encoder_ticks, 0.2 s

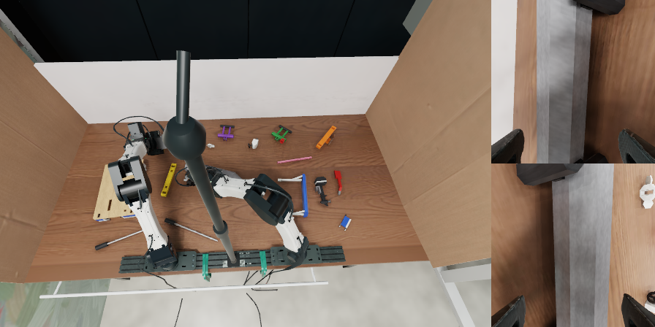R joints 54 117 77 -19 30 -32, 348 87 69, 66 6 -75, 73 -24 63, 66. L joints 16 128 94 -18 21 95, 557 349 77, 66 -18 -73, -75 -13 -64, 65. Camera -149 -35 1010, 51 -3 -86, -5 -100 0
2664,3384,2923,1832,2393,1689,66,2234,3505,3122,1845,2283,3133,65

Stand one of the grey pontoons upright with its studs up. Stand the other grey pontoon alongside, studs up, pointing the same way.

2663,3395,2933,1830,2404,1687,65,2223,3538,3170,1830,2279,3145,65
